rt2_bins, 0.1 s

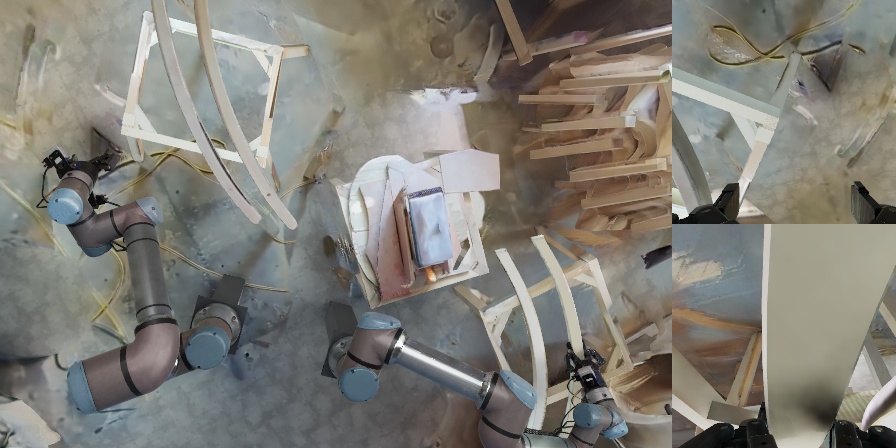R 217 -998 456, 64 29 -72, -41 91 0, 41. L 441 676 645, 38 17 -91, -42 91 0, 88. Camera 612 158 2325, -11 -12 -99, 27 -96 8

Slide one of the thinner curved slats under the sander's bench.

0 127 133 132 128 128 128 252 128 128 128 128 128 128 0
